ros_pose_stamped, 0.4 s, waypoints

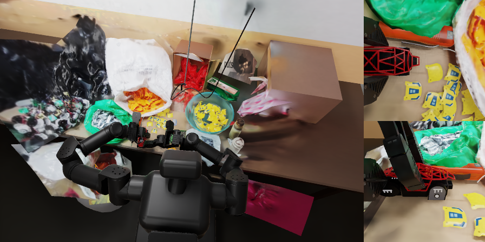R 352 234 49, 1 82 -58, 0 -58 -82, 0. L 421 264 38, 28 0 -96, -1 -100 0, 52. Camera -183 -14 1336, 50 2 -87, 8 -100 2
right_pose: {position: {x: 0.3521, y: 0.2342, z: 0.0488}, orientation: {x: -0.888, y: 0.003, z: -0.003, w: 0.461}}
right_gripper: {position: 0.0000}
left_pose: {position: {x: 0.4210, y: 0.2637, z: 0.0378}, orientation: {x: 0.990, y: -0.004, z: 0.142, w: 0.001}}
left_gripper: {position: 0.0523}

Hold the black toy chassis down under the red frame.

right_pose: {position: {x: 0.3519, y: 0.2309, z: 0.0429}, orientation: {x: -0.891, y: 0.005, z: -0.002, w: 0.455}}
left_pose: {position: {x: 0.4192, y: 0.2629, z: 0.0289}, orientation: {x: 0.990, y: 0.000, z: 0.138, w: 0.001}}
left_gripper: {position: 0.0413}
